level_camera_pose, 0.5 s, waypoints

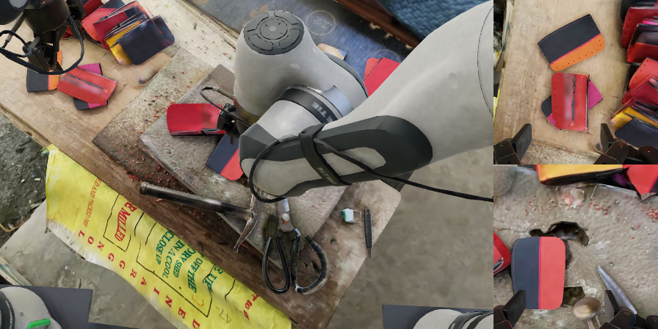R 44 772 328, 0 100 0, 87 0 -49, 89. L -318 751 520, 0 100 0, 36 0 93, 80. Camera 876, 3 93 37, 100 -4 0
R511693332500600500587500451089 L420688380500600500536500593080

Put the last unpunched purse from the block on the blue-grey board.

R502700336501600500585499448089 L420688380500600500536500593081
